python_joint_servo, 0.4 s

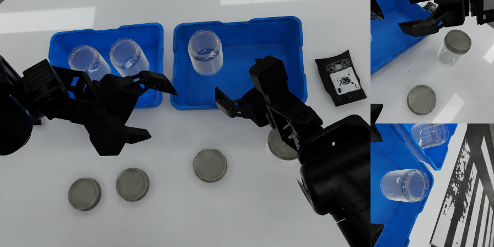R joints 7 -41 14 -111 -29 26 12, 483 -168 152, 71 52 -47, 59 -81 -1, 100. L joints -50 45 -75 -117 -16 16 -51, 369 -46 208, 10 -59 -80, -66 57 -50, 100. Camera 148 -190 841, 30 17 -94, 3 -99 -16
right.servo_j([0.121, -0.710, 0.251, -1.929, -0.504, 0.460, 0.209])
right.gripper.move(0.100)
left.servo_j([-0.868, 0.785, -1.316, -2.043, -0.279, 0.272, -0.896])
left.gripper.move(0.100)

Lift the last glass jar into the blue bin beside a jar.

right.servo_j([0.354, -0.935, 0.108, -1.668, -0.508, -0.045, 0.660])
right.gripper.move(0.099)
left.servo_j([-1.046, 0.836, -1.297, -1.888, -0.367, -0.253, -0.905])
